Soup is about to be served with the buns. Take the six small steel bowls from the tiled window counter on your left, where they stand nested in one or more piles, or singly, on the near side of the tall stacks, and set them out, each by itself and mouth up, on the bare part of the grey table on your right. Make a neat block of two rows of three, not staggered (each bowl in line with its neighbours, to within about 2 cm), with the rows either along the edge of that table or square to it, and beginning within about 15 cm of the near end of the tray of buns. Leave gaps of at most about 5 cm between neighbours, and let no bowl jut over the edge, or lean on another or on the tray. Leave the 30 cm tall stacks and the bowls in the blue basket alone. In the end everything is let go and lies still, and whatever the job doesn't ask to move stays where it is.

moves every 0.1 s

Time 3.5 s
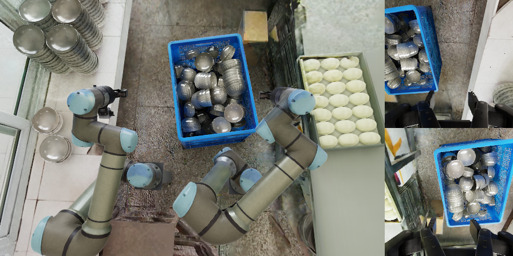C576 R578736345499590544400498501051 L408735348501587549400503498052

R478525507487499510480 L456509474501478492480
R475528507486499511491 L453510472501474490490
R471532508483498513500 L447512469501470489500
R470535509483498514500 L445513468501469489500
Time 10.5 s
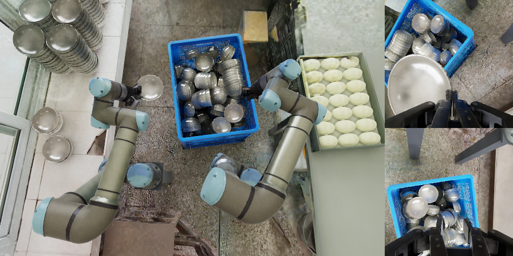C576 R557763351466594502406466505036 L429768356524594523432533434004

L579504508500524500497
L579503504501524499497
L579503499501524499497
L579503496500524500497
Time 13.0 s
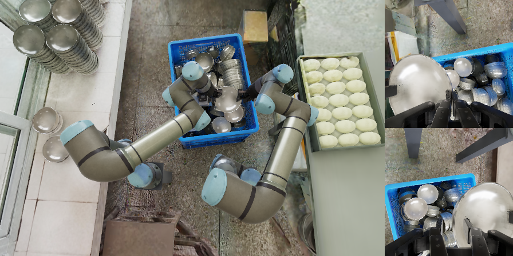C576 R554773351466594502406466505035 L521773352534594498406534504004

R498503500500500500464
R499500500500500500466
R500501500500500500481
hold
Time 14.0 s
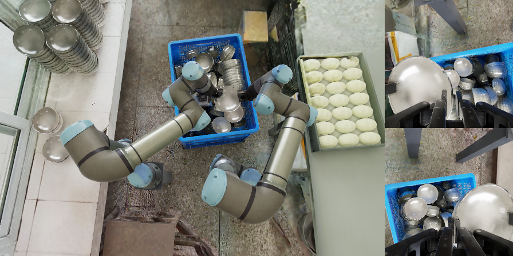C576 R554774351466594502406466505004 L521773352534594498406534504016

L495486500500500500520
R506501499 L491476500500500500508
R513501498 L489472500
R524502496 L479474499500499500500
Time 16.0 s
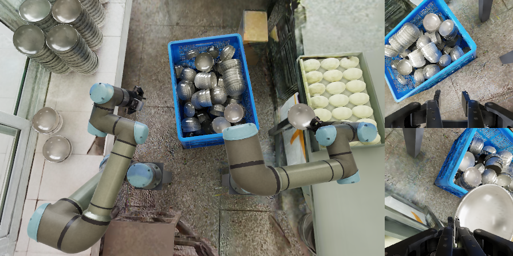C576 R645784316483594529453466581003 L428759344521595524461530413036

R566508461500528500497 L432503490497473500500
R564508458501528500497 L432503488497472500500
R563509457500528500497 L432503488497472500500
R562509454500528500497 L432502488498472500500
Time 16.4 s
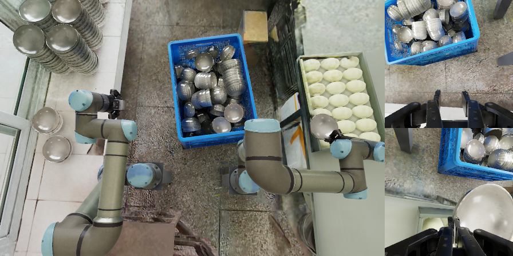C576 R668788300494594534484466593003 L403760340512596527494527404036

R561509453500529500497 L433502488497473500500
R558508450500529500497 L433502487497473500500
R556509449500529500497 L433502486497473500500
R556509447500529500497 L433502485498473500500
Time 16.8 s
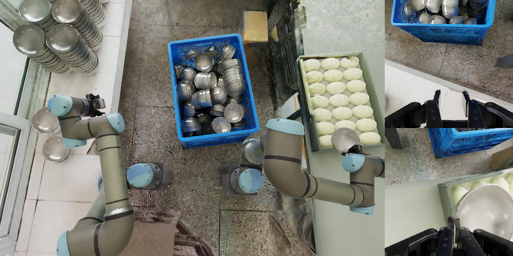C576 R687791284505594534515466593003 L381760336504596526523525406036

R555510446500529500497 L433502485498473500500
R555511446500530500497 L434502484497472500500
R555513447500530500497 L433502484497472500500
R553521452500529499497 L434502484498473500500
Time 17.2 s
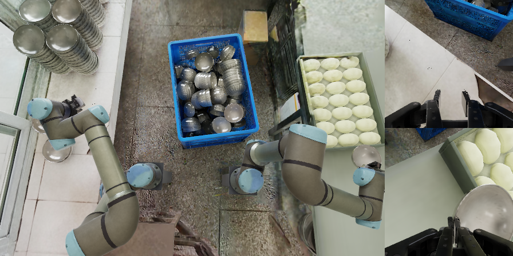C576 R709796262518594529552466578003 L354761329494597522558522422036

R551529456500527499497 L433503484498473500500
R537541469500520500497 L435504484498473499500
R526547479500513500497 L435505485497473499500
R510549492500506500497 L441508487498478500500
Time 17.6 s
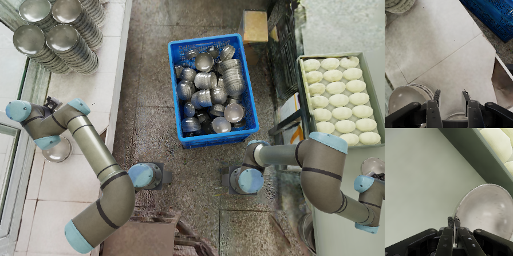C576 R722811252525594523569466564003 L330762324488598517581519445036

R503546496 L446510488498483500500
R499538500 L457513491499490500500
R500531500 L463514493499494500500
R500522500 L477517498
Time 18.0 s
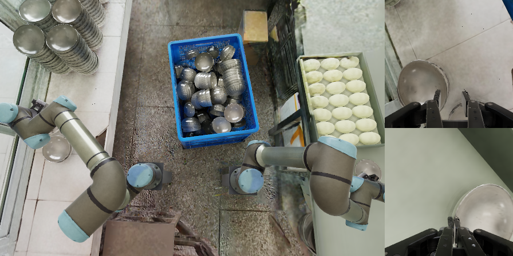C576 R723823251526594523570466563003 L316766321486598514587519455036

R500516500 L486518500
R500508500 L496513501
R500504500 L499508499
L500502499
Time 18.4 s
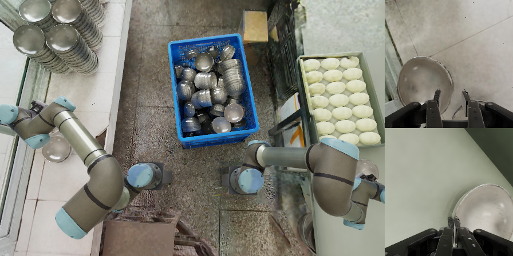C576 R723827251525594523570466563003 L312770321485598513588519456036

L500502500
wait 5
R500502500
hold
R500502500
R500502500
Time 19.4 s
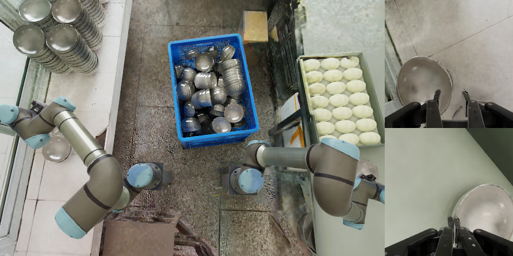C576 R723828251525594523570466563003 L312770321485598513588519456036

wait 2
R500501500
hold
R500502500
R500503500
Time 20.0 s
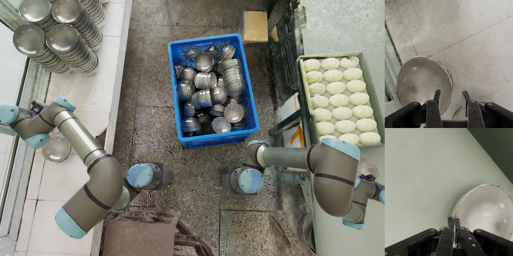C576 R723829251525594523570466563003 L312770321485598513588519456036

R500502500
R500502500
R500500500
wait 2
R500499500
R500498500
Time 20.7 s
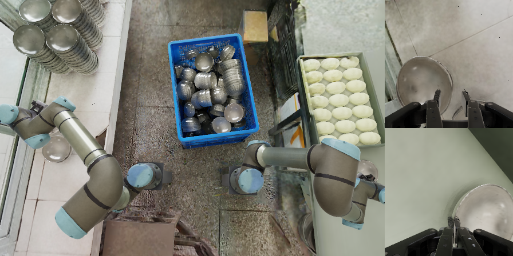C576 R723829251525594523570466563003 L312770321485598513588519456036

R501497500
R501496499
R502496499
R501497499
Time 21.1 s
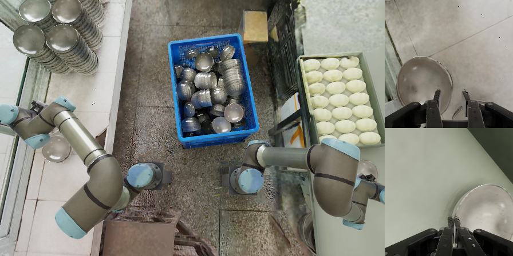C576 R723829251525594523570466563003 L312770321485598513588519456036

R502498500
R501498500
R501498500
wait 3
R501499500500500500533 L499509500
R500499500500500500533 L498518501
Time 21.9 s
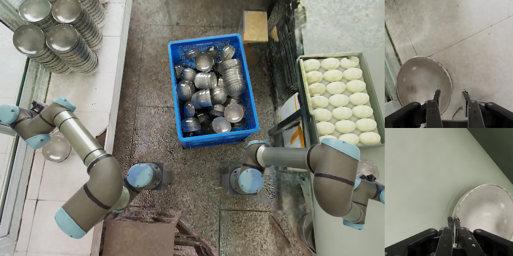C576 R723828251525594523570466563010 L312772321486598513588519456036

R500500500500500500533 L496524502
R499501500500500500520 L496523502
R497492498500500500508 L497519502
R494483496 L498514501
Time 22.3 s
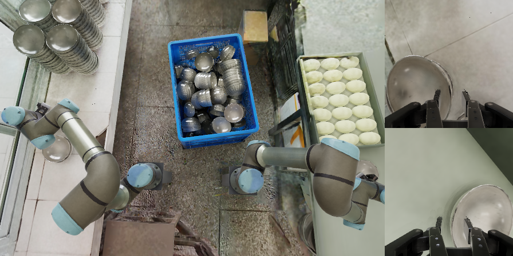C576 R723826251526594523570466563036 L311780322486598513588519456036

R492471493 L498507500500500500464
R491467492 L499502500500500500464
R492469492 L499500500500500500465
R493473493 L499499500500500500480
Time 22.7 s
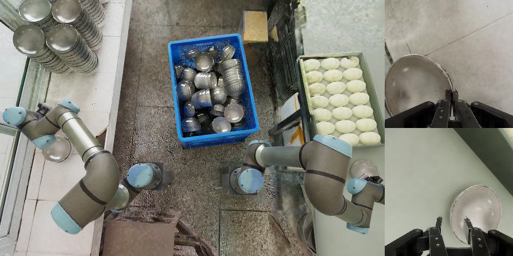C576 R720817248525594523570466563036 L311781322486598513588519456005

R496485496 L499499500501500500495
R499493498 L499499500501500500495
L500489500
L501479500
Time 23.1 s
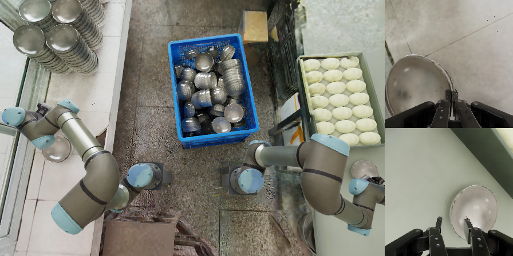C576 R719813247526594523570466563036 L311779322486598514588519456005

L501467500500500505496
L500463501501500511496
L501466501502500514496
L501472500502500512496
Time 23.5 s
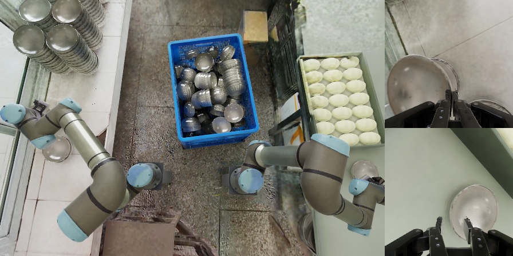C576 R719813247526594523570466563036 L311767322474595515585530456005

L501485500501500507496
L500493500501500503496
hold
hold
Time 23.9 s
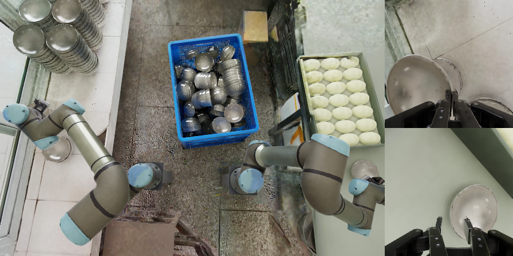C576 R719813247526594523570466563036 L311765322470594516583534456005

hold
hold
R494492505 L511497501
R487484510500498500500 L523495502500501500496
R475477519500494500500 L541495504500506500496
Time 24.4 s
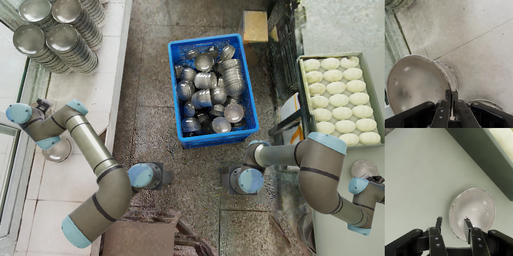C576 R716810249525594523569466564036 L317763322470594516583534455005

R468477524500490500500 L549497504500510500496
R457477533500483500500 L563500506500520500496
R450477537500478500500 L570501507500526500496
R444478542500473500500 L576503509500532500496
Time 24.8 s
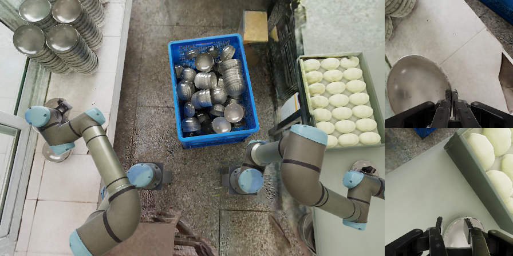C576 R700801261519594528553466578036 L339763324475594523569534436005

R442479543500472500500 L577503510500532500496
R441480544500472500500 L576504513500533500496
R440480544500472500500 L576504514500533500496
R440481544500472500500 L575505515500533500496
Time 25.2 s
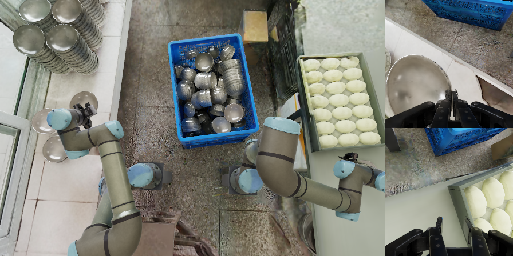C576 R679794277508594533522466591036 L367765329487594532537534414005

R440481544500472499500 L575505515499533500496
R439482543500472499500 L574505515499533500496
R439482542499472500500 L574505515500533500496
R438482541499472500500 L574505514500533500496
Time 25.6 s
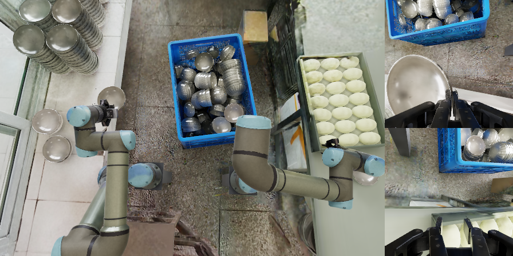C576 R657787292496594534489466593036 L394766335501594534498534406005

R438482541499472500500 L575504514500533500496
R438481540500472500500 L576504514500533500496
R438482540500472500500 L576505514500533500496
R439481539500472500500 L577505514500533500496
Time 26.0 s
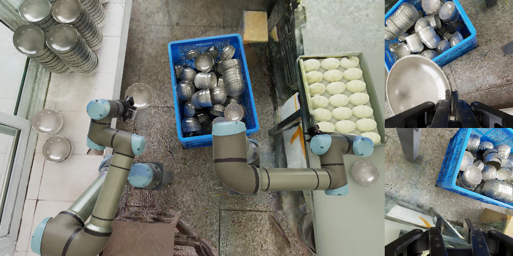C576 R635780307484594530457466584036 L422768340515594531460534415005

R438481539500472499500 L578505513500533500496
R438481538500472500500 L580504513500532500496
R437481537500472500500 L579504512500532500496
R437482536499472500500 L580503512500531500496
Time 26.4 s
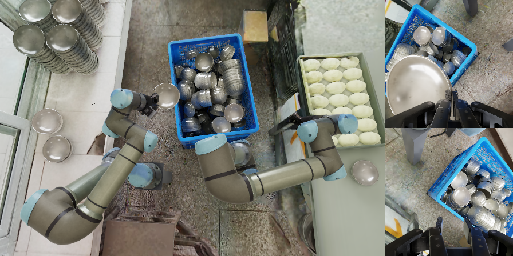C576 R612774321474594523431465563036 L450770344525594522429534438005

R437482536499472499500 L579503511500532500496
R437482536500472499500 L580503511500531500496
R437482536500472500500 L579504511500530500496
R436483536500472500500 L580503511500529500496
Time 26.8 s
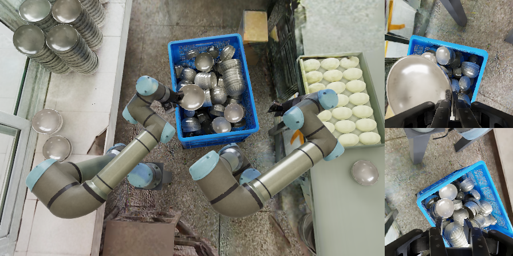C576 R589767335469594512413466535036 L479771348532594511411534470005

R436484536500472500500 L579503512500529500496
R440488533500476500500 L575503510500526500496
R444491530500480500500 L572503509500522499496
R452498525500488500500 L562502505500515500496
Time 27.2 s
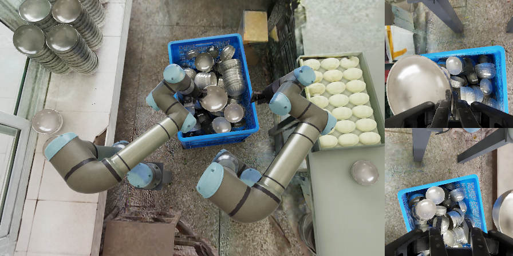C576 R567763346466594503406466508036 L506772352534594500406534499005

R458502522500493500500 L554501503500509500496
R472510514 L539501500500504500496
R481514508 L531501499
R492512502 L516500499
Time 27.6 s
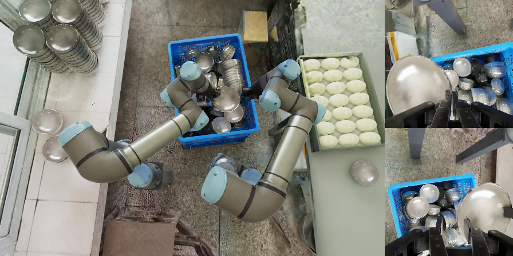C576 R557766351466594501406466504036 L520773352534594498406534504005

R496505500 L508499500
hold
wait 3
R495509499
R490518499
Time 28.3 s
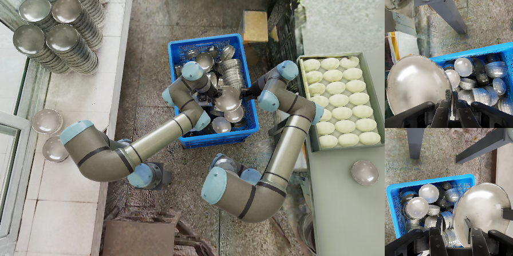C576 R556768351466594501406466505036 L521773352534594498406534504005

R489520499
R491516499
R495508499500500500464
R497503500500500500464
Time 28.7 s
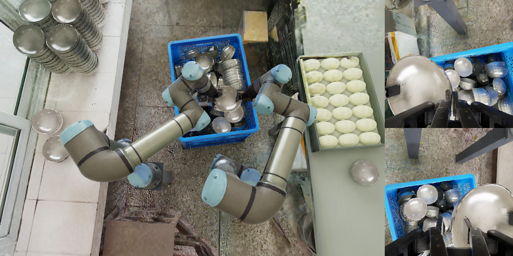C576 R553774351466594501406466505027 L521773352534594498406534504005

R500499500500500500465
R500500500500500500481
R500500501500500500495
R499500501500500500495
R499500501500500500495
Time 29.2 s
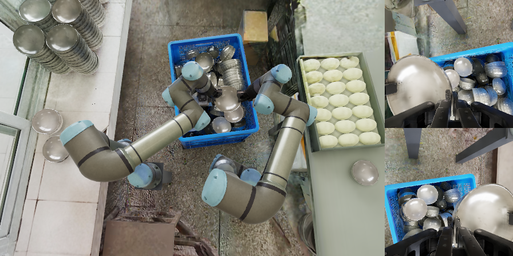C576 R553774351466594501406466505005 L521773352534594498406534504005

R500499500
hold
L501500499500500500532
L501500499500500500532
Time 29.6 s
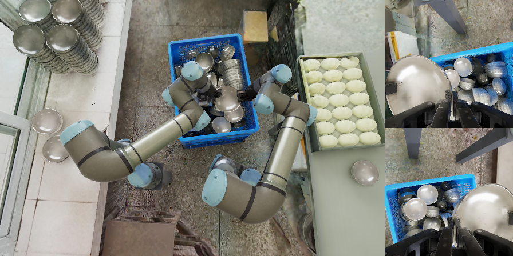C576 R553773351466594501406466505005 L521773352534594498406534504011

L498493499500500500532
L495486500500500500519
R506500500 L491475500500500500507
R511501499 L489470501
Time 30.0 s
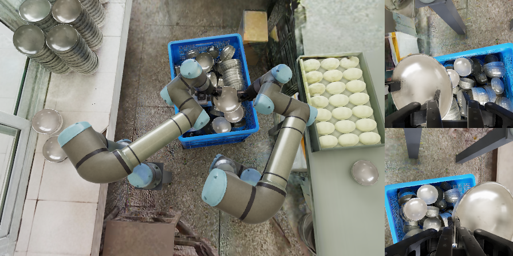C576 R553773351466594501406466505004 L520769352534594498406534504036

R521502497 L476473501500499500500
R526504496 L465480502500497500500
R535505493500504500496 L447489504500491500500
R538506490500507500496 L438494504500487500500
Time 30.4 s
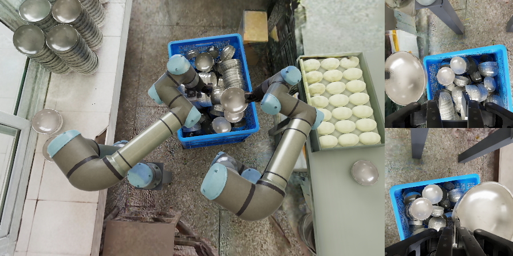C576 R564774349466594503406466507004 L505760354534594501406534498036

R546508483500514500496 L428500505500481500500
R549508479500518500496 L425502505500479500500
R555509476500523500496 L423504506500476500500
R556509476500525500496 L423503506500477500500
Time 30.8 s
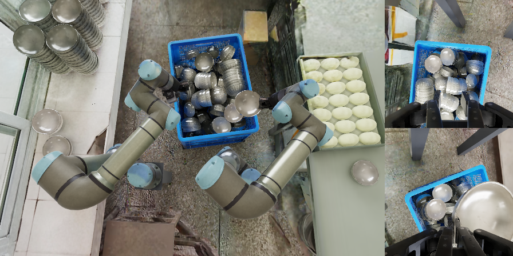C576 R583777342468594510410466528004 L478761356533594510410534473036

R557510475500526500496 L423504506500476500500
R556510475500526500496 L422504506500477500500
R555510474500526500496 L422505503500477500500
R554511474500527500496 L422505500500477500500
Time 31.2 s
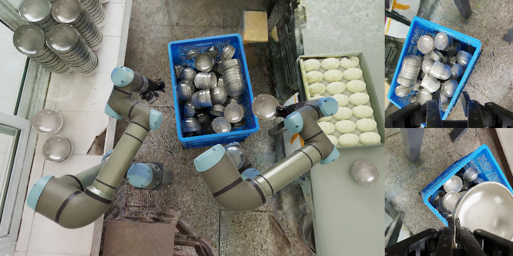C576 R601780334472594519422466553004 L453762358529594518420534451036

R552511472500527500496 L423505494499477500500
R551511471500526500496 L423505490499476500500
R548510469500526500496 L424505485500477500500
R547511468500526500496 L425506481500476500500
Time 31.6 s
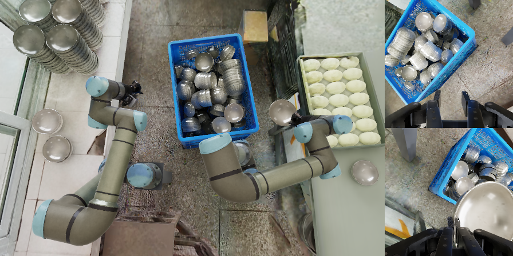C576 R622784322481594528447466578004 L422763354522594526441534427036

R544511465500526500496 L427505475500477500500
R543511464500526500496 L428505471500477500500
R541512461500526500496 L431505464500477500500
R539512460500527500496 L433506461500477500500
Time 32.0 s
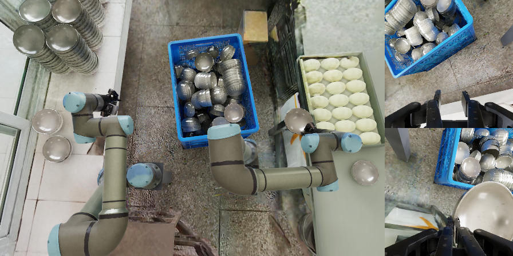C576 R638788309492594533476466591004 L395765343513594532464534413036

R536512458500526501496 L437506456499477500500
R534511458500526501496 L438506453499477500500
R532511456500526500496 L442505448500476500500
R529512455500527500496 L444505446500476500500
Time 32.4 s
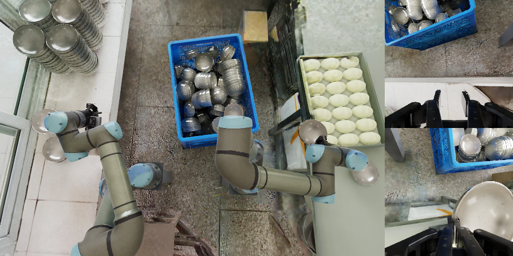C576 R650791293503594534507466594004 L373766326503594534492534406036

R527512453501527500496 L447505443500477500500
R526511453501526500496 L448505442500477500500
R526512454500526500496 L450505440500477500500
R526512456500526500496 L450504441500477500500
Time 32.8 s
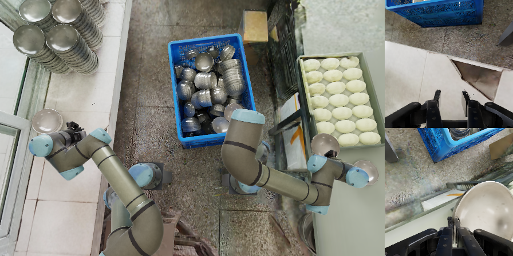C576 R660795276515594531537465586004 L354768304493594533520534408036

R526513458500526501496 L450506442499477500500
R526513460500525500496 L450505442500477500500
R525514465500522501496 L452508446500480500500
R524515468500520500496 L454509449500483500500
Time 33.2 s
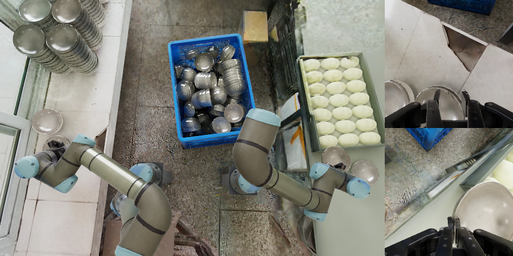C576 R670800262523594526561465571004 L336770284484594530544534417036

R522515473500514501496 L461513461500489500500
R522514476500510500496 L467515468500493500500
R517512483500504500496 L478518483
R514510487 L486520492
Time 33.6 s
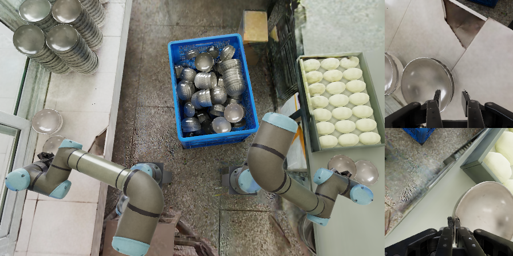C576 R677804255526594523569465563004 L325776273482594528551534421036

R508506493 L495514500
R504503497 L499507500
hold
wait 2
R503510498 L499509503
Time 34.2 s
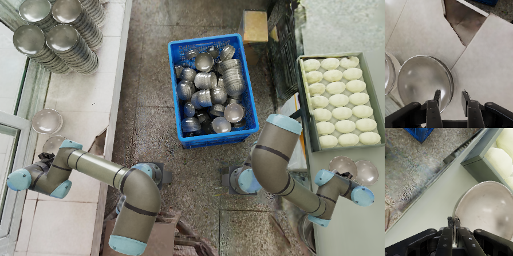C576 R678805253526594523569465563004 L324778273482594528551534421036

R505520496 L497518505
R506533496 L495525507
R505538496 L495524507
R503539498 L497519506
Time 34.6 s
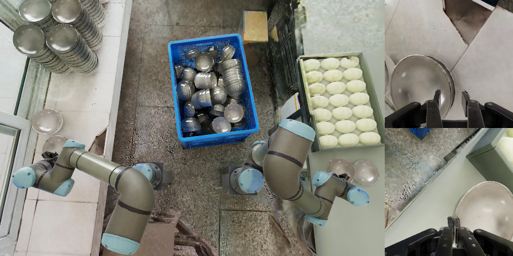C576 R681815252526594523569465564004 L323785275482594529551534421036

R501537499 L498515505
R499530500 L499508502500500500464
R499526501 L499503501500500500464
R499518501 L500500500500500500466
